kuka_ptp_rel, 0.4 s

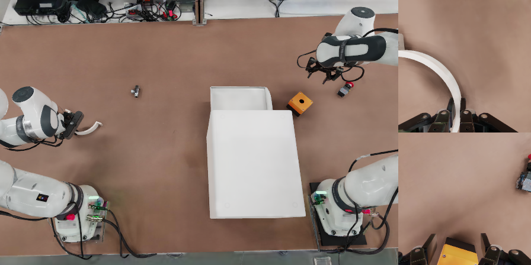R joints 6 7 -4 -134 0 140 31, 502 -514 121, -4 -2 -100, -49 -87 3, 61. L joints -15 3 27 -169 -4 173 126, 314 606 19, 0 0 -100, -93 36 0, 8. Camera -95 12 1038, 36 1 -93, -2 -100 -2

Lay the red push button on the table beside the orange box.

R: PTP_REL {A1 -3.45, A2 0.88, A3 -3.18, A4 -0.05, A5 0.12, A6 1.01, A7 -1.76}
R: GRIP(61.6)
L: GRIP(0.3)
